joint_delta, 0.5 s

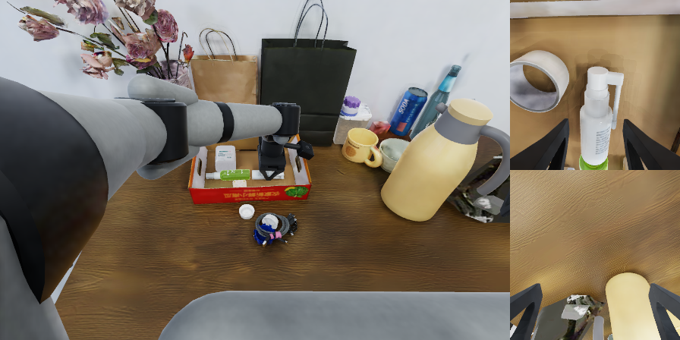R joints -45 138 -41 -140 -21 -55 -41, 250 -341 264, 0 0 -100, 50 87 0, 89. L joints -62 4 -75 -61 0 51 -55, 569 16 33, 9 6 -99, -99 -4 -10, 45. Torso joints 529. Base. Camera 62 58 554, 70 0 -71, 0 -100 1

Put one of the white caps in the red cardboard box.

L476520500453516515496501 B500500500
